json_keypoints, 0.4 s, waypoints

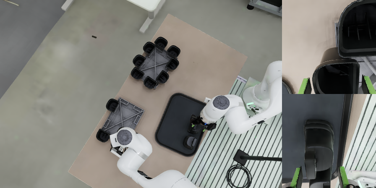R 256 6 118, -3 25 -97, -99 -13 -1, 57. L 559 243 87, 0 -8 -100, 100 5 0, 76. Camera 465 289 1528, 11 -19 -97, -86 -51 0
{"right": {"points": [259.7, -23.9, 234.7, 294.8, 10.7, 118.7, 218.1, 0.4, 118.2]}, "left": {"points": [558.1, 253.0, 206.7, 606.7, 245.5, 87.1, 510.6, 241.2, 87.0]}}

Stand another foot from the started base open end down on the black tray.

{"right": {"points": [303.6, -16.9, 279.7, 315.8, 22.3, 165.7, 284.4, 14.3, 164.2]}, "left": {"points": [557.6, 251.7, 198.5, 606.0, 244.0, 79.0, 510.4, 239.8, 78.8]}}
